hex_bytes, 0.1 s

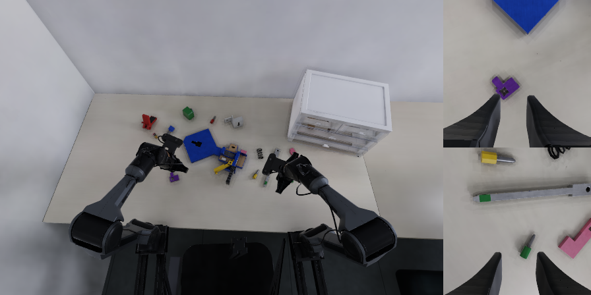R 236 862 322, 3 96 26, 46 -25 85, 28. L -200 833 356, 7 97 25, 90 5 -43, 21. Camera 992, -1 89 46, 100 1 0

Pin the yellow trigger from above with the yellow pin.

82B7F881F7FE7E5748B4D77C79E7C881F847753C9E
